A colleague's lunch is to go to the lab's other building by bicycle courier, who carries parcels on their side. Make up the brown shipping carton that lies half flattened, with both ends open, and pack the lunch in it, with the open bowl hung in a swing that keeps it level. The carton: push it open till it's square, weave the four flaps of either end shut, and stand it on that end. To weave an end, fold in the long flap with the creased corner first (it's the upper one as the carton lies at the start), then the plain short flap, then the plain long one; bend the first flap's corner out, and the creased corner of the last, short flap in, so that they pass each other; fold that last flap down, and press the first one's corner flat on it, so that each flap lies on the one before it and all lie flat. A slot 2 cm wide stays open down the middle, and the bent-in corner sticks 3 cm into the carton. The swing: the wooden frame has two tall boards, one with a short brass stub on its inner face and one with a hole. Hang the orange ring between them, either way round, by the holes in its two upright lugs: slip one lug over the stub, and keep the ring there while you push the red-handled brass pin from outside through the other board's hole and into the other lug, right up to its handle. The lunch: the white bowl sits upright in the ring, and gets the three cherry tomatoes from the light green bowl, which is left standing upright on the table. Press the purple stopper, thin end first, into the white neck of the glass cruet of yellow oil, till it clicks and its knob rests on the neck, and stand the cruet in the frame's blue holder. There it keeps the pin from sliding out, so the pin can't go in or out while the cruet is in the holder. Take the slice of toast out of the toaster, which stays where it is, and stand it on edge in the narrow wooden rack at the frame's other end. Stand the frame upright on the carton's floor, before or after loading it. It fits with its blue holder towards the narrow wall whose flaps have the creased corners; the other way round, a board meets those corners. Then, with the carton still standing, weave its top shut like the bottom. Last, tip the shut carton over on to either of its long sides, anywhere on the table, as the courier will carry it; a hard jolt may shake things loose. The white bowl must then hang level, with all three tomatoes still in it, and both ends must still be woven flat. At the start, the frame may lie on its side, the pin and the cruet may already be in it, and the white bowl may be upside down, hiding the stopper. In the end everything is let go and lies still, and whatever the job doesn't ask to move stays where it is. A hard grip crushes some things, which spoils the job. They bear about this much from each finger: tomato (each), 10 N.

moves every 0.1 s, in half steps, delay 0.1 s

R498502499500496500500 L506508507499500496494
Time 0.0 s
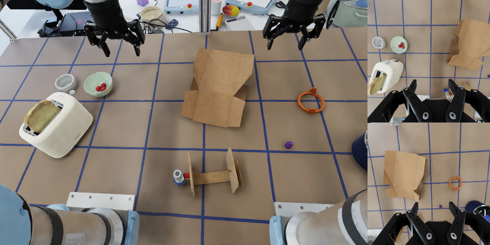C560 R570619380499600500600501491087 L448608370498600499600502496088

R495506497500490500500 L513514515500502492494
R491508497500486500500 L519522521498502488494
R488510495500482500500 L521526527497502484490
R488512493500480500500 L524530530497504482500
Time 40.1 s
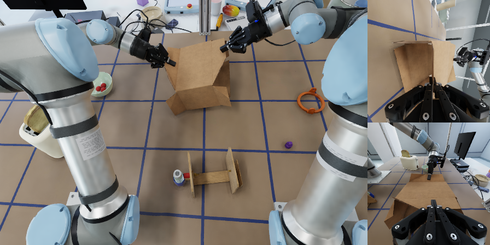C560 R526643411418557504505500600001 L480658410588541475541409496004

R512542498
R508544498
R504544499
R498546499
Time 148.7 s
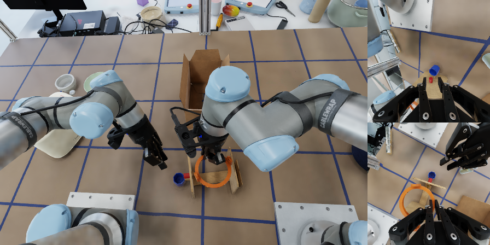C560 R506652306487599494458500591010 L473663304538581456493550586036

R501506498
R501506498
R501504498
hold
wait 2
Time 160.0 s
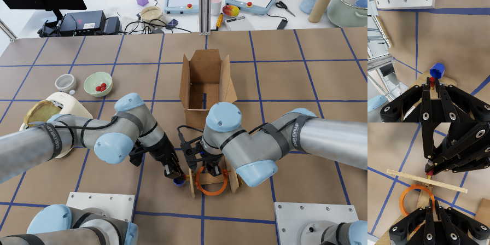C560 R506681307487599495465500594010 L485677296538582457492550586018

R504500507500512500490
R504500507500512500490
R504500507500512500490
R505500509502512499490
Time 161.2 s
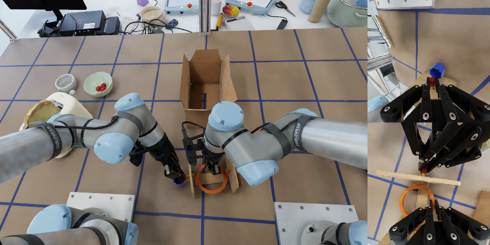C560 R507681309487599496475500597010 L485677296538582457492550586018

R501498502
R501496502501498502490
R501496502
R502498501
hold
R504500501
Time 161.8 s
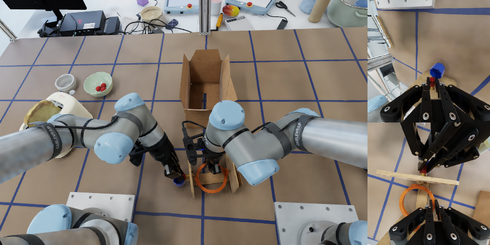C560 R508681309486599496475500597010 L485677296538582457492550586018

hold
hold
R504500499
R504502499
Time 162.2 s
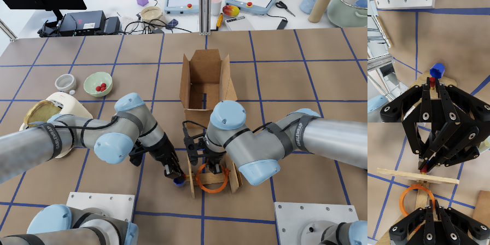C560 R508681309486599496474500597010 L485677296538582457492550586018

hold
hold
R503500503500504500490
R506500505500506500490
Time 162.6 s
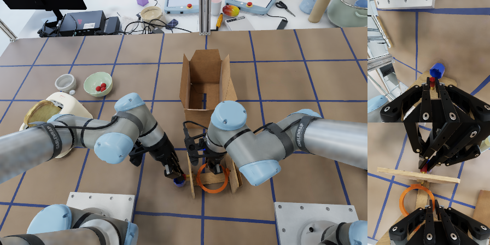C560 R509681309486599496475500597010 L485677296538582457492550586018

R506500507500510500490
R506500507499510498490
R506500507499512498490
R506500507499512498490
R506500507500512500490
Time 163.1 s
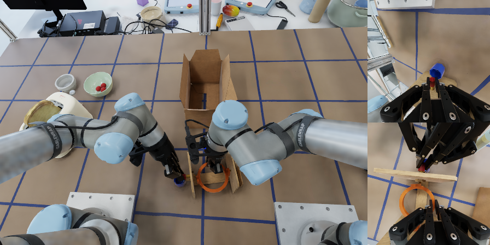C560 R509681310486599497479500598010 L485677296538582457492550586018

R504500507500512500490
R504500507500510500490
R504500507500510500490
R506500507500510500490
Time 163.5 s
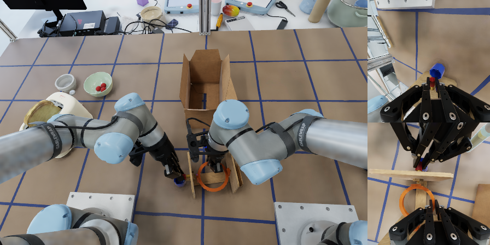C560 R510681311486599498484500599010 L485677296538582457492550586018

R506500507500510500490
R506500507500510500490
R506500505500510500490
R503500503500508500490
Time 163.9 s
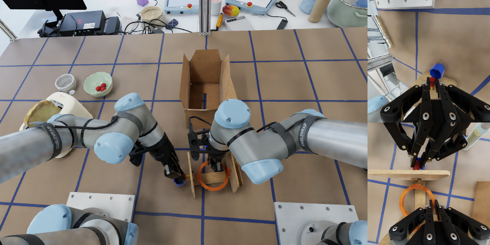C560 R511681312486599498487500599010 L485677296538582457492550586018

hold
hold
hold
hold
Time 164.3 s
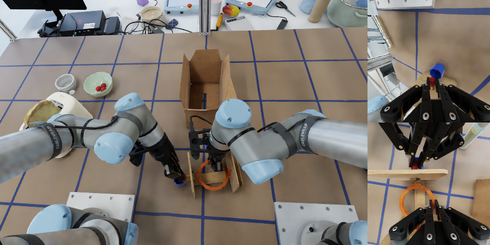C560 R511681312486599498490500599010 L485677296538582457492550586018

hold
R502500501 L501500502498498501490
R502498501500498500490 L502500501498496501490
L505500503
L507500502
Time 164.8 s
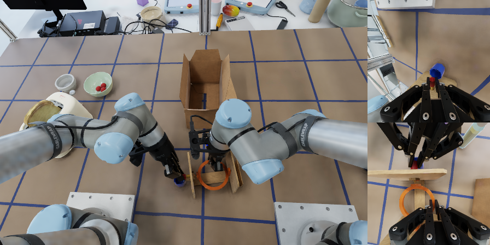C560 R511681312486599499490500600010 L486677296538581457491550586018

L509500502
L509500502
L509500502
L509500502
